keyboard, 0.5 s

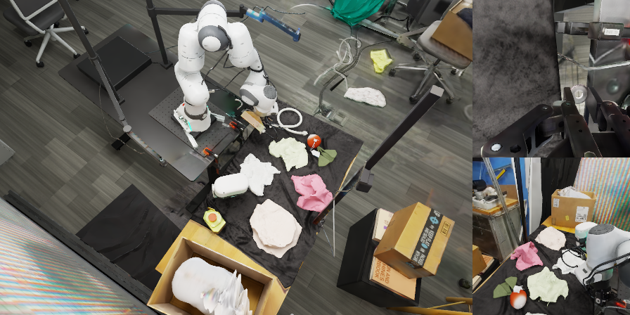R 102 1453 958, -17 98 14, -76 -22 61, 21. Camera 1508, 0 89 45, 100 0 0

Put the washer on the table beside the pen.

> a25 r50 s71 i2 e16 j4 x10
